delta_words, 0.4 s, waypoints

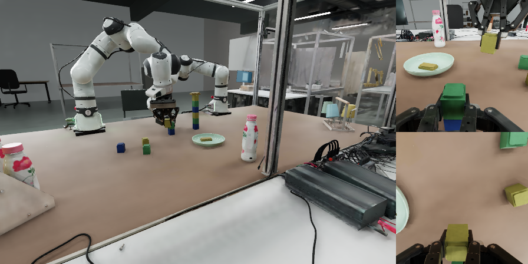R -162 275 1060, 2 97 26, -100 4 -6, 32. L -166 330 1213, 51 29 -81, -85 0 -53, 32. Camera 386, 0 29 96, 100 0 0

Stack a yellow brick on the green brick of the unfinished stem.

R left 5 up 23 away 111 tipaway 3 ccw 22 tipright 2 close 32 L down 4 tipaway 0 close 32
